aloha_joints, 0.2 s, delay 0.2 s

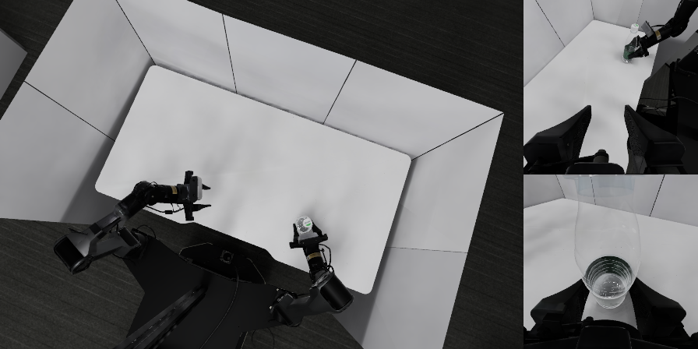R joints -27 113 -16 -61 -62 -2, 296 -266 62, 71 52 -48, 58 -81 -3, 59. L joints -26 70 -51 -38 46 61, 249 94 244, 28 -62 -73, -90 -43 2, 52. Camera 193 -133 1446, 16 7 -98, 37 -93 0
[-0.454, 1.226, -0.896, -0.655, 0.797, 1.069, 0.52, -0.463, 1.981, -0.275, -1.073, -1.078, -0.039, 0.59]

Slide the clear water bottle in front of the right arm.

[-0.454, 1.226, -0.896, -0.655, 0.797, 1.069, 0.52, -0.556, 2.042, -0.320, -1.161, -1.109, -0.072, 0.47]
